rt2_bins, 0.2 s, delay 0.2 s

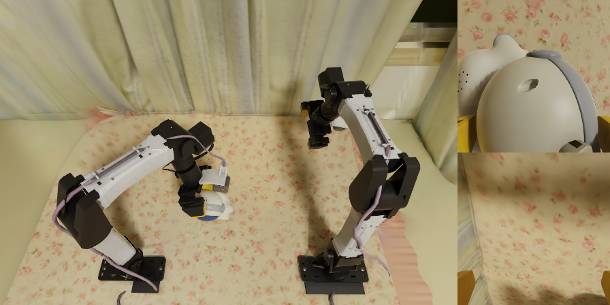R 394 -251 203, 30 16 -94, -94 -11 -32, 93. L 149 76 177, -32 -33 -89, -95 12 30, 85. Camera -169 -1 877, 57 1 -82, 1 -100 -1

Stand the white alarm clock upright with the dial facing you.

0 128 128 128 128 128 128 1 124 126 120 136 153 140 133
